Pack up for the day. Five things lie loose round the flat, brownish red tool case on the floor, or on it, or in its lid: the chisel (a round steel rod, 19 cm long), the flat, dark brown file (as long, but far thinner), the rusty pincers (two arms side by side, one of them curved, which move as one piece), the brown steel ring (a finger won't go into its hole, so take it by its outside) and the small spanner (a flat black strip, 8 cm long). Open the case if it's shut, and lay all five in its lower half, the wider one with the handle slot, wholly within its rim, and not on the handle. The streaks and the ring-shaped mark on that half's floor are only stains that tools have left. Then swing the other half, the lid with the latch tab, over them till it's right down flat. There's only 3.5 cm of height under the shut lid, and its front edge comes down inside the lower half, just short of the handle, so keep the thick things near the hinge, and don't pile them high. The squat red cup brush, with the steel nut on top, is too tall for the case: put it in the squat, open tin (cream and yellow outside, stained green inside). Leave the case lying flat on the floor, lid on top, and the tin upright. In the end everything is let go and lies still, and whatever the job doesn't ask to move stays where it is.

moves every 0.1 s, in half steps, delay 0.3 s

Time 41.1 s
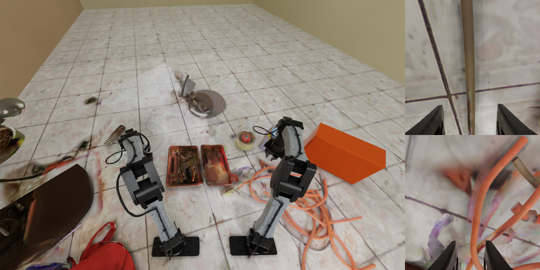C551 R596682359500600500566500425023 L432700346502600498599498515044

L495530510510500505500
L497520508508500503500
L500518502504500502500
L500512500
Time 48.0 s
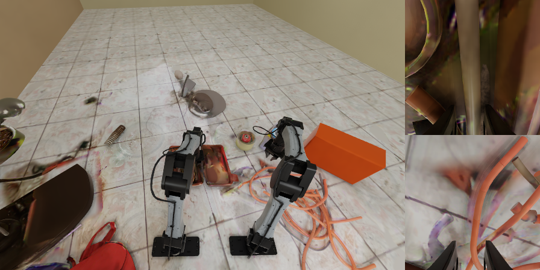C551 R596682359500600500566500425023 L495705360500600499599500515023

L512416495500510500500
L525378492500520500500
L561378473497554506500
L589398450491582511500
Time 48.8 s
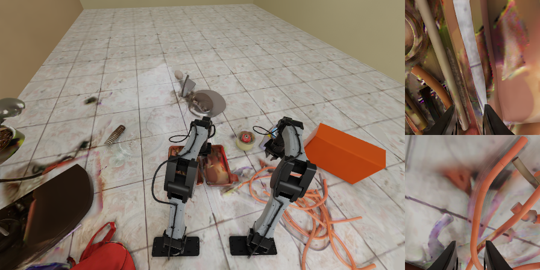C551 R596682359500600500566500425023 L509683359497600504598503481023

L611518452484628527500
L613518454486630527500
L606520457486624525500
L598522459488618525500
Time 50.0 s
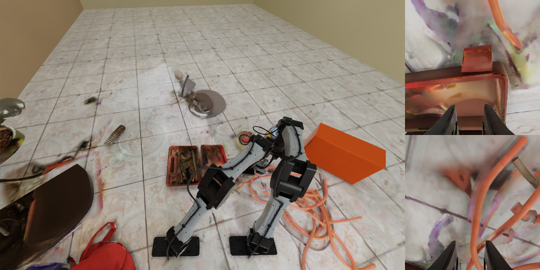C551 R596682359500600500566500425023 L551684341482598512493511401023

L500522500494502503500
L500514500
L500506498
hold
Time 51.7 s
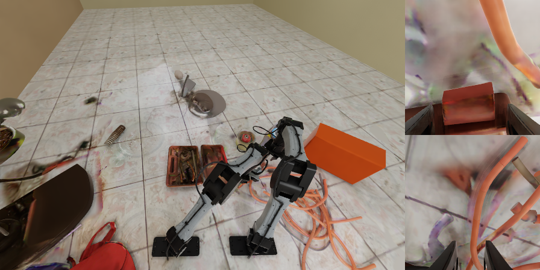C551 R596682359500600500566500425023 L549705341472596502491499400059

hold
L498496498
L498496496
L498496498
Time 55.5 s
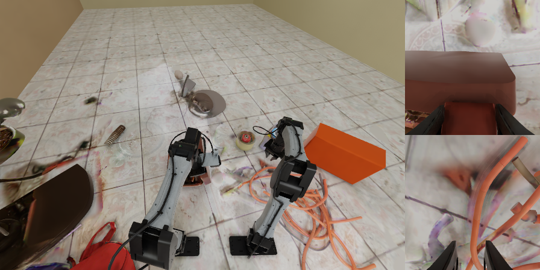C551 R596682359500600500566500425023 L498664333534590528521521405041

L417606505501504462500
L425624505495502461500
L449620506493502465500
L469608507495502467506
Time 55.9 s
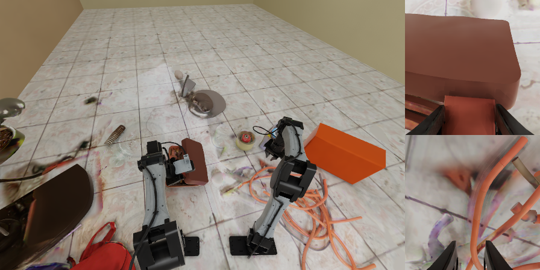C551 R596682359500600500566500425023 L478677330548582530533515407040

L490574505496502476500
L500554502496500480500
L504530502497500486500
L506518503499500488500
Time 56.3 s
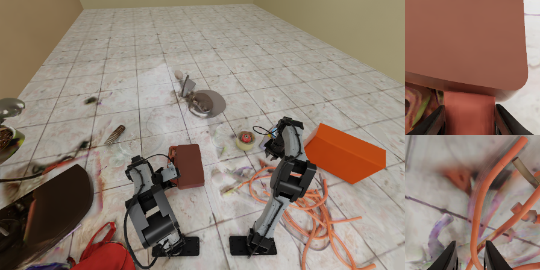C551 R596682359500600500566500425023 L470695329559577525537502407040

L508512503499500488500
L508512503499500488500
L508512503499500488500
L508512503499500488500
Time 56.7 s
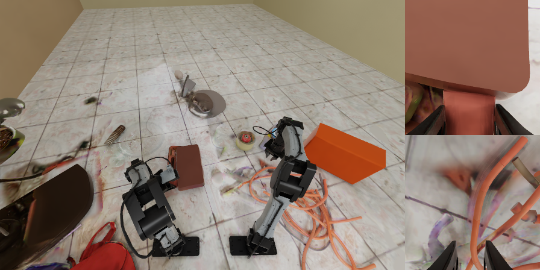C551 R596682359500600500566500425023 L470697329560576525537501407040

L508508503499500490500
L508506503499500494500
L508506503
L504506502
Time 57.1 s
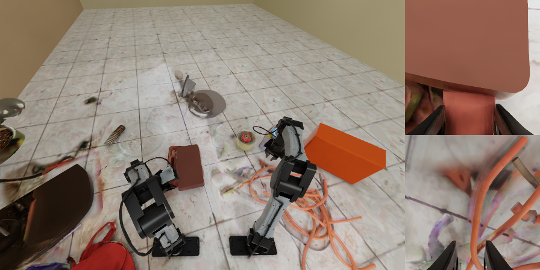C551 R596682359500600500566500425023 L470698329562575525537501407040

L504506502
L504506502
L504506502
L504506502
L504506502
L504506502
L504506502
L504506502
L504506502
L504506502496500498521
L504506502496498498521
L504504502498498498512
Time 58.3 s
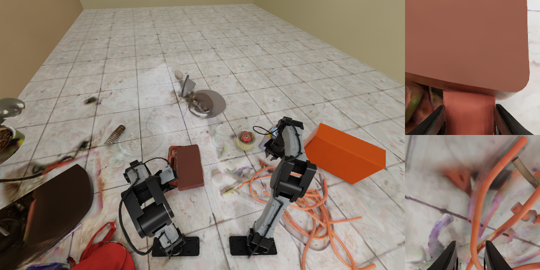C551 R596682359500600500566500425023 L470698329562574526537501407040

L504496504
L502466504
L502438502
L500402502
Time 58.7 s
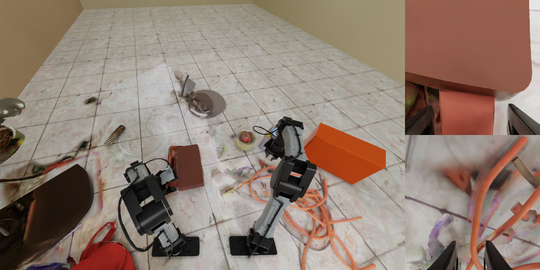C551 R596682359500600500566500425023 L470699329563573524538498407060

L500376502
L505390494
L509416487
L514452481492502495500
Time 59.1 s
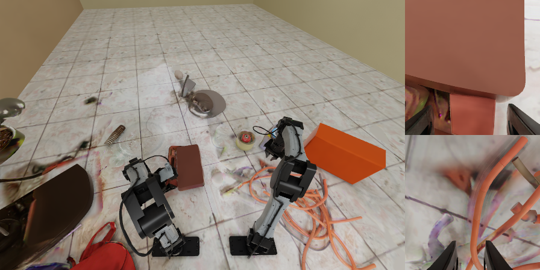C551 R596682359500600500566500425023 L469689331562574527538501408060

L509472485494502497500
L507480489
L503482494
L500482496
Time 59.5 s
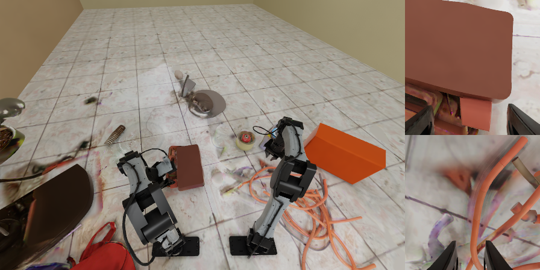C551 R596682359500600500566500425023 L470681330563573525538499407060

L500482498
L500486498
L500490498
L500496498
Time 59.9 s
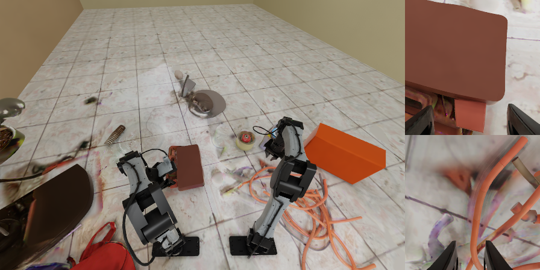C551 R596682359500600500566500425023 L470680329564573524538498407060

hold
hold
hold
hold
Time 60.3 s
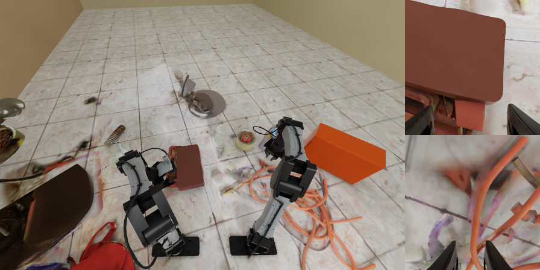C551 R596682359500600500566500425023 L470679329563573525538499407060

hold
hold
hold
hold
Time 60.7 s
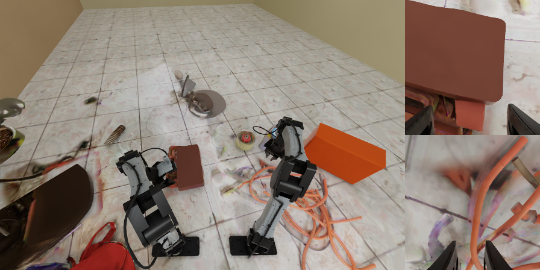C551 R596682359500600500566500425023 L470679329563573525538499407060

hold
hold
hold
hold
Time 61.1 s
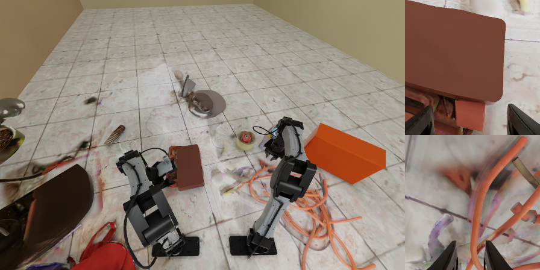C551 R596682359500600500566500425023 L470679329563573525538499407060

hold
hold
hold
hold
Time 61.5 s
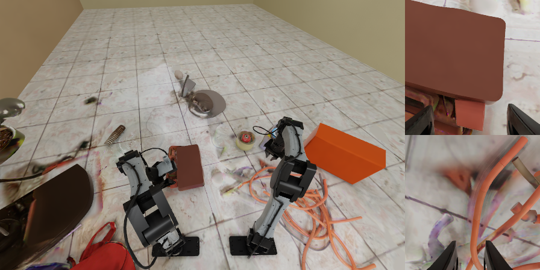C551 R596682359500600500566500425023 L470679329563574525537499407060

done
